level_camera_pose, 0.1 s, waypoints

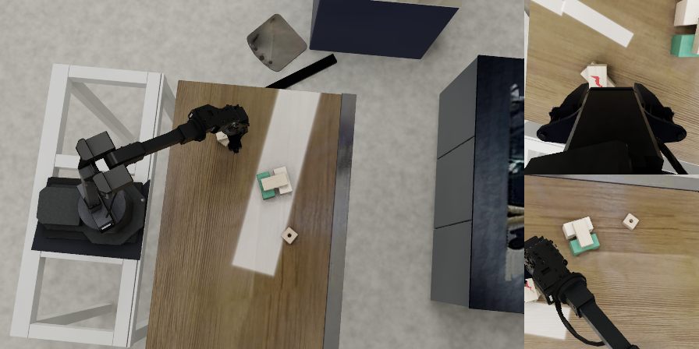R -64 1265 299, 1 100 2, 23 2 -97, 52. Camera 1347, 0 99 16, 100 0 0
R484816325501600502523502403052

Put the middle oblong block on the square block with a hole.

R481822330499600500526500403051
